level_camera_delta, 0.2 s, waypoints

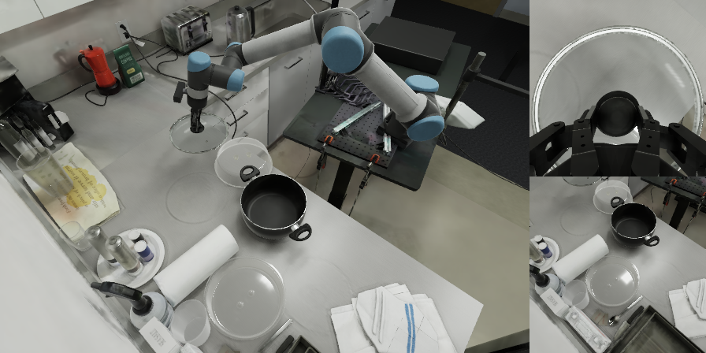R -278 853 933, -20 98 0, 3 0 100, 43. Camera 1048, 0 79 61, 100 0 0

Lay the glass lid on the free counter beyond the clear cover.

R448556568500508500460
